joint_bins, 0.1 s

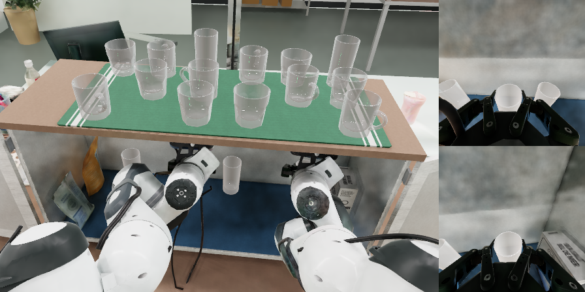R joints -87 -64 118 -121 39 190 36, 661 -232 187, 88 -15 -46, -17 -99 -1, 61. L joints 86 -70 -118 -108 -28 184 -45, 676 112 180, 88 1 -48, 0 -100 -1, 61. Camera -177 1 903, 79 3 -61, 6 -100 2

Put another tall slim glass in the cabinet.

128 128 128 128 128 128 128 60 128 128 128 128 128 128 128 62
